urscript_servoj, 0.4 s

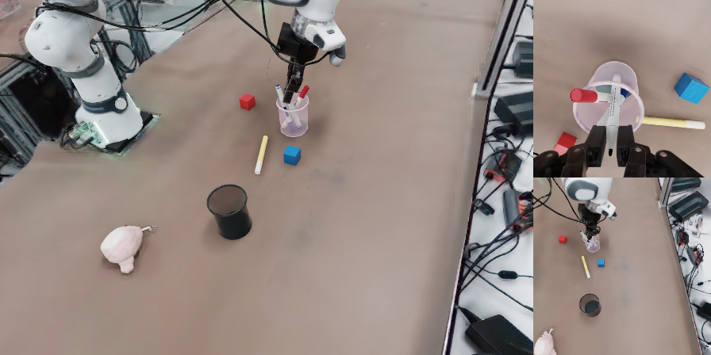R joints 16 22 3 -108 -1 111 -2, 499 175 127, -32 -9 -94, 37 -93 -4, 12. Camera 883 -596 744, -37 57 -74, 90 43 -12
servoj([0.2785, 0.3801, 0.0532, -1.8915, -0.0102, 1.9396, -0.0345])
rq_move(209)

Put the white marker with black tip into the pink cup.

servoj([0.2841, 0.3839, 0.0530, -1.8940, -0.0459, 1.9613, -0.0198])
rq_move(254)
